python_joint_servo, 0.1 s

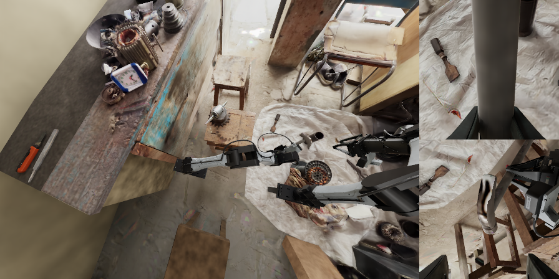R joints -37 102 82 -79 -28 99, 279 -421 131, 18 46 -87, -68 70 23, 56. L joints -71 160 110 7 -27 -12, 279 -271 -85, 64 -48 -59, -67 -73 -13, 21. Camera -15 85 804, 26 18 -95, 24 -96 -12
right.servo_j([-0.650, 1.775, 1.428, -1.381, -0.494, 1.733])
right.gripper.move(0.056)
left.servo_j([-1.238, 2.789, 1.928, 0.129, -0.472, -0.217])
left.gripper.move(0.021)

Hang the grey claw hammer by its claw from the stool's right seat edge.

right.servo_j([-0.648, 1.780, 1.446, -1.430, -0.442, 1.753])
left.servo_j([-1.260, 2.882, 2.059, 0.357, -0.464, -0.053])
left.gripper.move(0.000)
